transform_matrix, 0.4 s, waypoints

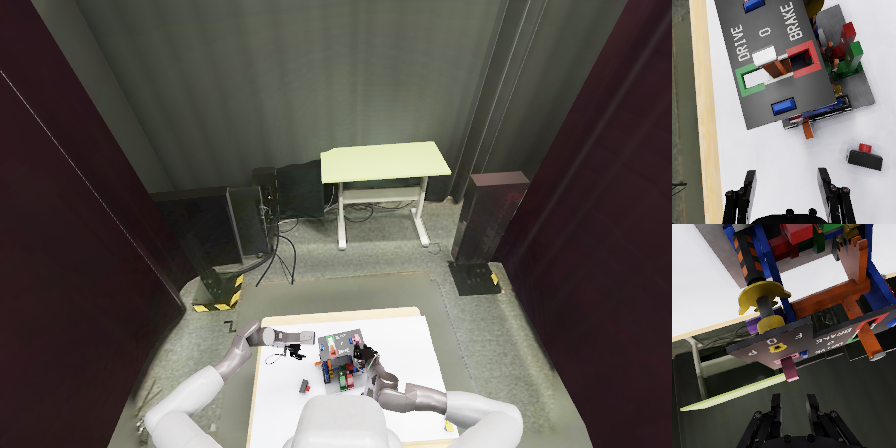R 422 -96 232, 78 17 -60, 3 95 31, 24. L 458 132 180, 15 -48 -87, -97 10 -22, 61. Camera -55 -9 1386, 71 -2 -71, -6 -100 -3
right matrix: -0.626 0.033 0.779 0.422 0.259 0.951 0.167 -0.096 -0.736 0.307 -0.604 0.232; gripper: 0.024
left matrix: -0.186 -0.972 0.147 0.458 -0.874 0.095 -0.477 0.132 0.449 -0.217 -0.867 0.180; gripper: 0.061

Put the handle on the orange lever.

right matrix: -0.647 0.358 0.673 0.432 0.678 0.675 0.292 -0.119 -0.349 0.645 -0.680 0.238; gripper: 0.025
left matrix: -0.248 -0.965 -0.080 0.392 -0.841 0.256 -0.477 0.174 0.481 -0.051 -0.875 0.109; gripper: 0.067
